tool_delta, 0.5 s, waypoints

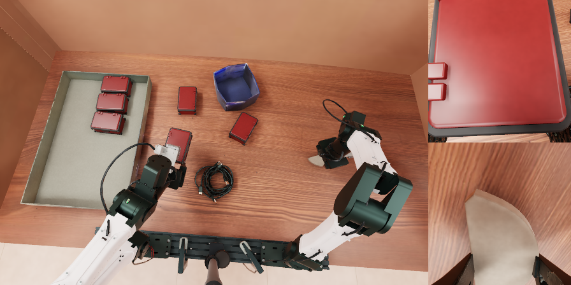R 417 867 236, 2 100 -3, 26 -3 -97, 45. L -125 762 196, 20 74 65, 96 0 -29, 72. Camera 893, 1 94 33, 100 -1 0

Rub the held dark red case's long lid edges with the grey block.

R503494506503494499460 L498436507534497460458
